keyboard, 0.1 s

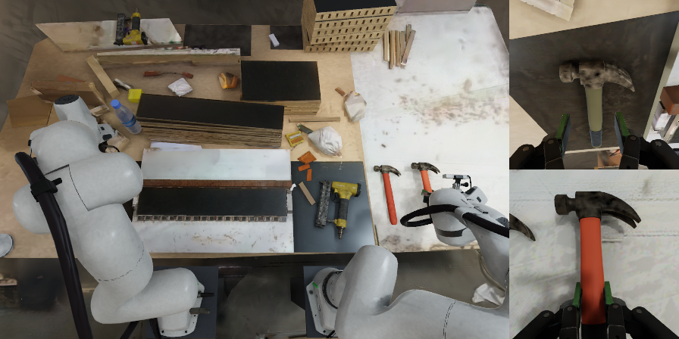R 710 1104 304, 0 84 54, 100 1 -1, 27. L -578 1060 368, -4 93 -37, 99 -1 -13, 58. Camera 1137, 1 94 34, 100 -1 0

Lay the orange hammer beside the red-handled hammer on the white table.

R> f6 s1 x27 L> f11 s4
